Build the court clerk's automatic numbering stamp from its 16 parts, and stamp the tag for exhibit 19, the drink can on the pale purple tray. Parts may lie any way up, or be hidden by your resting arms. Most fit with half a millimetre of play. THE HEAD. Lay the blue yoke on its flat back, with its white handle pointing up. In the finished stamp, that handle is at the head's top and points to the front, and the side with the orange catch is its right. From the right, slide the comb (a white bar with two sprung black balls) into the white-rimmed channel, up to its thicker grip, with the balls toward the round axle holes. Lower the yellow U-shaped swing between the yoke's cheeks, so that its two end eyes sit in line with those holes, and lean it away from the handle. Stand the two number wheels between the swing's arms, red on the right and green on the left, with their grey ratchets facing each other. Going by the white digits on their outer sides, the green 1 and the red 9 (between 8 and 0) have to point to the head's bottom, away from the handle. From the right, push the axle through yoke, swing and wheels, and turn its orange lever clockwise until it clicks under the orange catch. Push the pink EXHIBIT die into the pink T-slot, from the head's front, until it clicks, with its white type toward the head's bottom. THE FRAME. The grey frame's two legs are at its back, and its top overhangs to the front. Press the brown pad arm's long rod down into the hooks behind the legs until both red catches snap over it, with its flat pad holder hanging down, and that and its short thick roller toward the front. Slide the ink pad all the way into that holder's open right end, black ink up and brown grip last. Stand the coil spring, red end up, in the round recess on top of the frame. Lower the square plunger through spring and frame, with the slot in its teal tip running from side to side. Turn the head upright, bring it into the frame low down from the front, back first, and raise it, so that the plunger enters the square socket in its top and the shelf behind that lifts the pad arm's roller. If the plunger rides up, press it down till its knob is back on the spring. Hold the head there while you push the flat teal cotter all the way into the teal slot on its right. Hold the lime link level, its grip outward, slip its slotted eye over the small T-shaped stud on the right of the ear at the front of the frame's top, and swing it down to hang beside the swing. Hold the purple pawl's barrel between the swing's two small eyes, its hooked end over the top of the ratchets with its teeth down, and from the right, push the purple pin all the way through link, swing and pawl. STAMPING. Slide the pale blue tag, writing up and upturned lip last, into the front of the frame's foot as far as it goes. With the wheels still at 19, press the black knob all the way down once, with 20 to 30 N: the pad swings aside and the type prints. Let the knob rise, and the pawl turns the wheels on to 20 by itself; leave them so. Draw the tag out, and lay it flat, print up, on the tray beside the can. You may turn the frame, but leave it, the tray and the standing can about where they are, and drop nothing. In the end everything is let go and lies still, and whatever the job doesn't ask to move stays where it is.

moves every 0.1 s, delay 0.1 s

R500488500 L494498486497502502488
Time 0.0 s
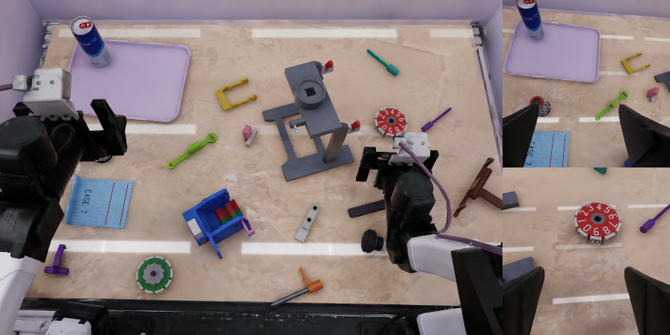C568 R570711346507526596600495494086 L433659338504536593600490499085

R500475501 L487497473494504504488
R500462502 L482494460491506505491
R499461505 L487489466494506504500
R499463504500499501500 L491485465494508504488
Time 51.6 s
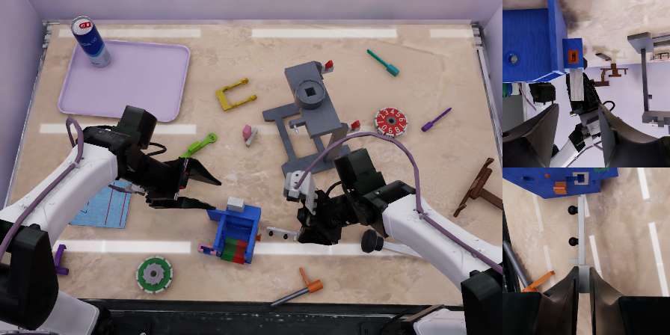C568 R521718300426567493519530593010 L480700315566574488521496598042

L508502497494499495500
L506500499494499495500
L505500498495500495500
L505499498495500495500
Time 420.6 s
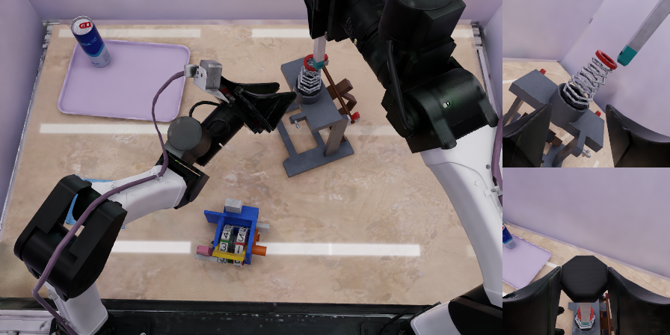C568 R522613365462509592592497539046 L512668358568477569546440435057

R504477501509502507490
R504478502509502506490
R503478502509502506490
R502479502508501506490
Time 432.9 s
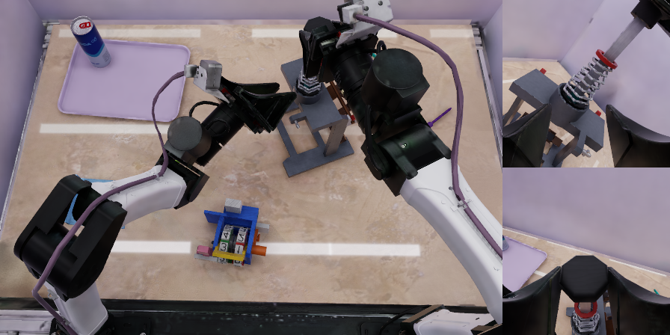C568 R523635365463499593593499537046 L512668358568477569546439435057

R498507499
R498510499502499500500
R498507499
R499504499
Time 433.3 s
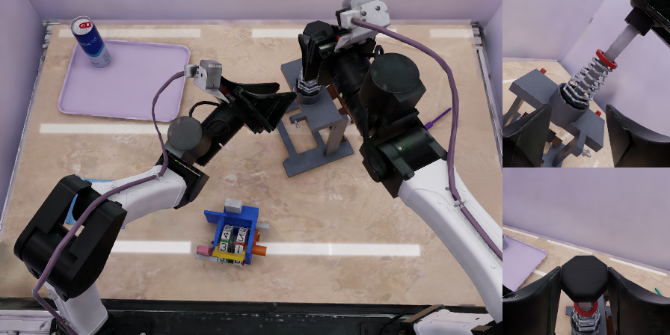C568 R523638365463499593593499537046 L512668358568477569546439435057

R499504499
R500506499501500500500
R500507499
R501504499500500501500
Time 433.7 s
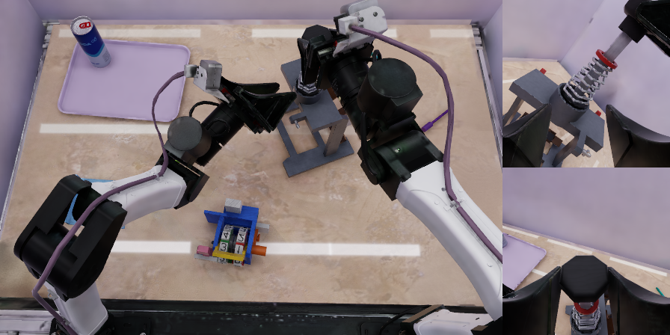C568 R523640365463499593593499537046 L512668358568477569546439435057

R501503499
hold
hold
hold
R499504500
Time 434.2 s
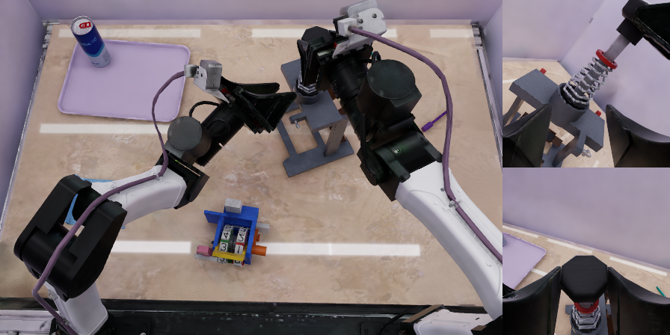C568 R523641365463499593593499537046 L512668358568477569546439435057

R499506500502499501500
R499510501501499500500
R499513503
R498514503
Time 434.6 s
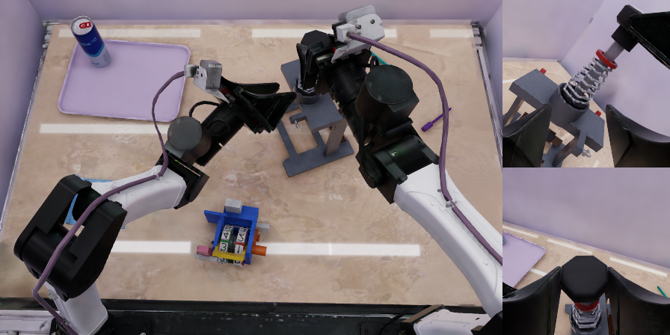C568 R523643365463498593593499537046 L512668358568477569546439435057

R497518503499498499500
R497522502497498498500
R498525502496498497500
R498528502495499496500
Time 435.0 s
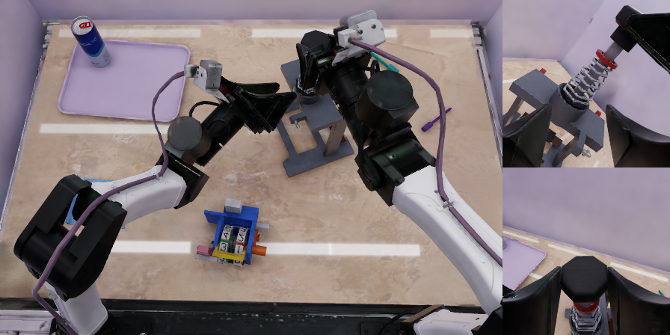C568 R523643365462494593593499538046 L512668358568477569546439435057

R498528502494499496500
R500523501494500497500
R502518500494501498500
R502518500494501498500
